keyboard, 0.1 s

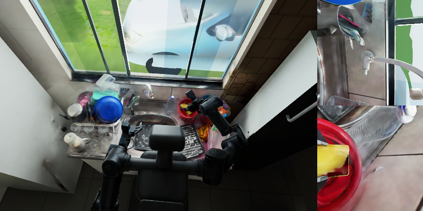R 241 1146 696, -33 83 44, 77 -3 63, 47. L -160 1100 557, 23 24 94, 97 -1 -23, 107. Camera 1385, 1 85 53, 100 -1 0

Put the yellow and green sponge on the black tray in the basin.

R> a11 r11 s4 i1 q1 x17
